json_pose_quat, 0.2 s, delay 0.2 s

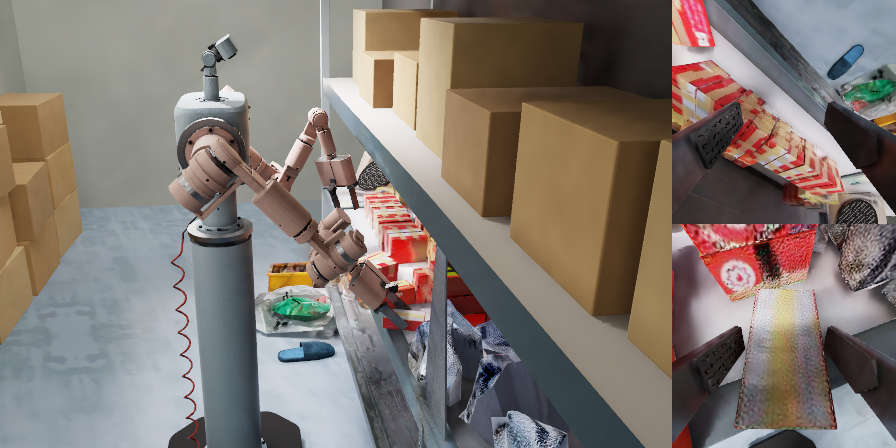R 499 -193 25, 69 -26 -68, -35 -94 0, 80. L 429 406 161, 29 -3 -96, -64 74 -21, 82. Camera 85 -1768 893, 13 93 -34, 99 -14 0
{"right": {"position": [0.499, -0.193, 0.025], "rotation": [0.071, 0.902, -0.162, 0.395], "gripper": 0.080}, "left": {"position": [0.429, 0.406, 0.161], "rotation": [0.129, -0.353, 0.924, -0.066], "gripper": 0.082}}

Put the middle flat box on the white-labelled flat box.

{"right": {"position": [0.494, -0.189, 0.036], "rotation": [0.071, 0.904, -0.158, 0.390], "gripper": 0.078}, "left": {"rotation": [0.129, -0.353, 0.925, -0.066]}}
